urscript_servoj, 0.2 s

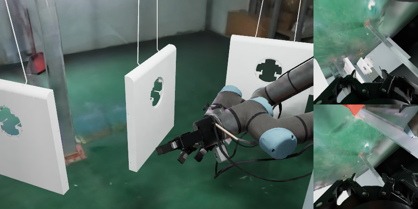R joints 87 -77 121 -152 -24 -32, 526 96 848, 17 91 -38, -71 39 59, 88. L joints 45 -99 124 -118 -13 -48, 557 246 978, 70 68 -22, -44 65 62, 88. Camera 264 882 1495, 37 -80 -48, -90 -43 0
servoj([1.5130, -1.3408, 2.1152, -2.6445, -0.4181, -0.5525]) # right
rq_move(0) # right
servoj([0.7782, -1.7222, 2.1637, -2.0627, -0.2259, -0.8317]) # left
rq_move(0) # left

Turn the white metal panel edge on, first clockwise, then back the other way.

servoj([1.5188, -0.9337, 1.9725, -2.8262, -0.0612, -0.7233]) # right
servoj([0.8190, -1.5045, 2.2496, -2.2508, 0.0620, -0.9237]) # left
